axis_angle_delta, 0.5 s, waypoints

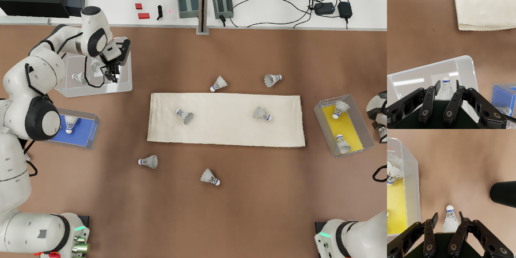R 462 -783 58, 6 -17 -98, 30 -94 18, 62. L 679 399 61, -21 1 -98, -97 9 21, 48. Camera 11 14 1241, 33 2 -94, 2 -100 -1

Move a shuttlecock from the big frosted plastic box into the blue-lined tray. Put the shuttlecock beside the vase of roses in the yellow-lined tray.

right position: 0.4 -0.8 -3.7; rotation: -1.00 0.09 0.04 1.2; gripper: 6.2
left position: 0.4 0.3 -3.6; rotation: 0.98 0.10 -0.18 0.5
